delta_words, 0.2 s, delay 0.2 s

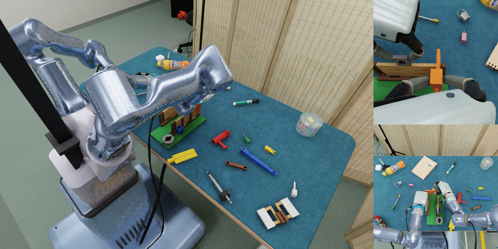R 22 645 790, -59 65 48, 66 4 75, 17, tips -6 77 132, -4 118 139, -12 86 85, -30 85 81, -49 91 78. L -68 669 774, 12 99 -11, 69 0 73, 30, tips -8 69 134, -6 122 142, 5 86 86, 23 87 81, 41 93 79. Camera 780, 0 73 68, 100 0 0

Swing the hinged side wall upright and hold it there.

R left 1 up 1 away 6 tipaway 1 cw 2 close 17t500500500m500500500 L right 0 tipaway 0 close 30t500500500i500499500
